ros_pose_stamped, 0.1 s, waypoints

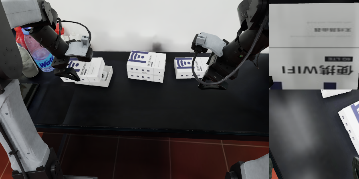R 303 -181 150, 21 37 -90, 92 -39 6, 97. L 376 234 91, 12 -36 -92, -99 7 -15, 86. Camera -88 -4 548, 63 6 -77, 6 -100 -3
right_pose: {position: {x: 0.3032, y: -0.1811, z: 0.1502}, orientation: {x: -0.810, y: -0.545, z: -0.196, w: 0.097}}
right_gripper: {position: 0.0974}
left_pose: {position: {x: 0.3762, y: 0.2342, z: 0.0910}, orientation: {x: 0.660, y: -0.726, z: 0.178, w: 0.080}}
left_gripper: {position: 0.0857}

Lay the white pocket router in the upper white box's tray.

right_pose: {position: {x: 0.3040, y: -0.1809, z: 0.1495}, orientation: {x: -0.808, y: -0.548, z: -0.195, w: 0.099}}
right_gripper: {position: 0.0979}
left_pose: {position: {x: 0.3851, y: 0.2303, z: 0.0764}, orientation: {x: 0.641, y: -0.734, z: 0.215, w: 0.062}}
left_gripper: {position: 0.0743}
